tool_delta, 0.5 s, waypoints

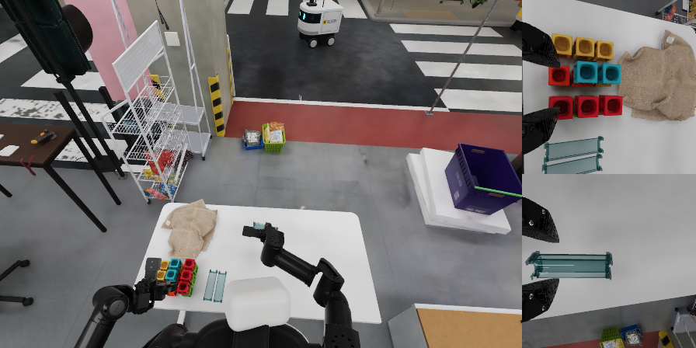R 34 1253 686, -7 82 56, 20 -54 82, 47. L -396 1159 383, 4 87 50, 100 0 -8, 52. Camera 1335, 1 75 66, 100 -1 0

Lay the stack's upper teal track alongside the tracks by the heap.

R501498504501499500501 L500500500
